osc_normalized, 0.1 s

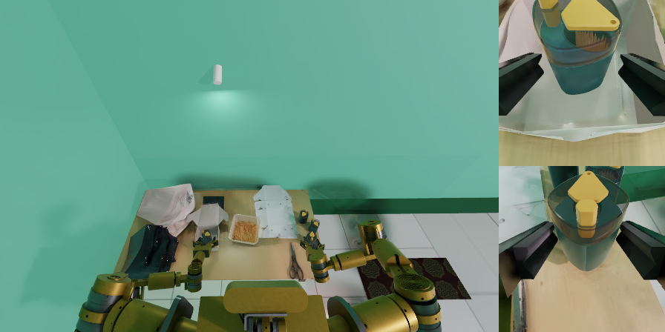R 470 -343 76, 75 -16 -64, -21 -98 0, 62. L 502 282 38, 71 3 -70, 4 -100 0, 76. Camera -117 34 1333, 69 -1 -72, -1 -100 0

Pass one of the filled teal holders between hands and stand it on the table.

[-0.022, 0.071, 0.032, -0.001, 0.001, 0.115, 0.54, -0.072, -0.010, 0.072, 0.000, 0.000, 0.000, -0.66]
